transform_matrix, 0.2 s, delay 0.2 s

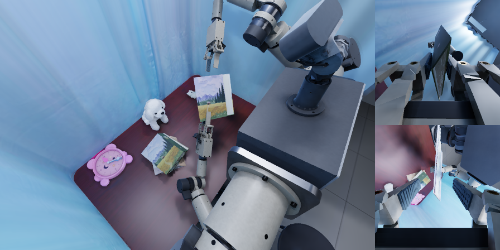R 370 -171 384, -43 66 -61, -65 24 72, 60. L 283 -34 259, 44 -66 61, -64 24 73, 22. Camera 76 353 821, 35 -43 -83, -77 -64 0
right matrix: -0.626 -0.650 -0.430 0.370 -0.708 0.243 0.663 -0.171 -0.327 0.720 -0.613 0.384; gripper: 0.060
left matrix: 0.629 -0.644 0.436 0.283 0.708 0.243 -0.663 -0.034 0.321 0.726 0.609 0.259; gripper: 0.022

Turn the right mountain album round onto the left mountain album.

right matrix: -0.627 -0.650 -0.430 0.378 -0.707 0.243 0.664 -0.182 -0.327 0.720 -0.612 0.394; gripper: 0.069
left matrix: 0.629 -0.643 0.436 0.283 0.708 0.243 -0.663 -0.034 0.321 0.726 0.608 0.259; gripper: 0.000
